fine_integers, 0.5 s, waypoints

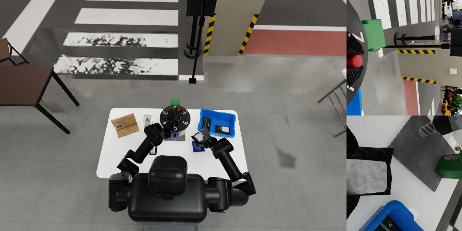R 460 -232 122, 46 35 -82, 61 -80 0, 66. L 597 -53 348, 88 -32 -35, -34 -94 2, 18. Camera -106 -16 1473, 51 0 -86, 2 -100 1
46006,-23208,12181,-26756,-9002,-8430,6631,59711,-5317,34788,23821,-3964,16545,1832

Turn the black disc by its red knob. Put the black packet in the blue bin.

45993,-23215,12157,-26771,-9000,-8409,5550,60129,-1718,34800,24564,-2562,17181,1344
